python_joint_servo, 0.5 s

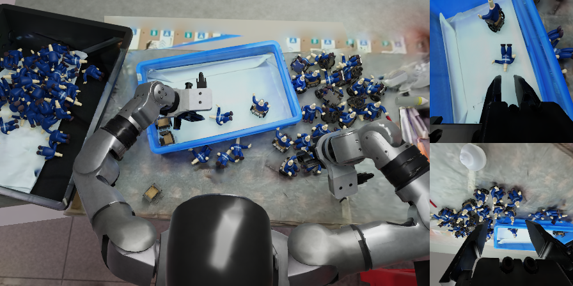R joints -75 -91 61 -19 -41 -66 38, 225 -190 133, 23 9 -97, -35 94 1, 63. L joints -64 45 -57 22 -19 18 -57, 340 55 56, 12 -56 -82, -99 0 -14, 20. Camera -13 6 899, 31 2 -95, 4 -100 0
right.servo_j([-1.306, -1.593, 1.068, -0.328, -0.716, -1.147, 0.657])
right.gripper.move(0.063)
left.servo_j([-1.122, 0.780, -0.999, 0.385, -0.339, 0.312, -0.992])
left.gripper.move(0.020)

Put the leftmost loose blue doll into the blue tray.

right.gripper.move(0.064)
left.servo_j([-0.389, 1.390, -0.446, -0.674, -0.972, 0.683, -0.296])
